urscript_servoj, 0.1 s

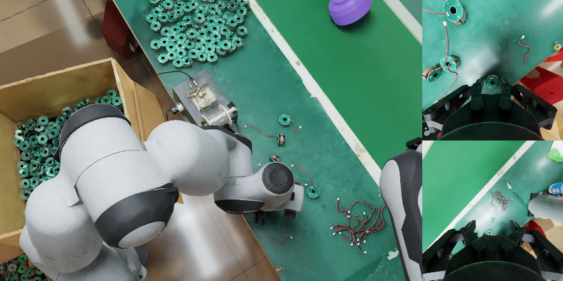R joints -1 -41 0 -154 1 113 44, 330 -314 309, 1 1 -100, -100 1 -1, 85. L joints -22 18 -27 -147 25 161 -30, 258 -46 26, 0 0 -100, -100 -4 0, 41. Camera 31 42 1192, 31 8 -95, 24 -97 0
servoj([-0.0152, -0.7150, -0.0072, -2.6895, 0.0121, 1.9777, 0.7673]) # right
rq_move(0) # right
servoj([-0.3918, 0.3059, -0.4718, -2.5673, 0.4371, 2.8103, -0.5152]) # left
rq_move(133) # left

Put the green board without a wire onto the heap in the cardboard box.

servoj([-0.3922, 0.3059, -0.4705, -2.5673, 0.4374, 2.8103, -0.5156]) # left
rq_move(145) # left
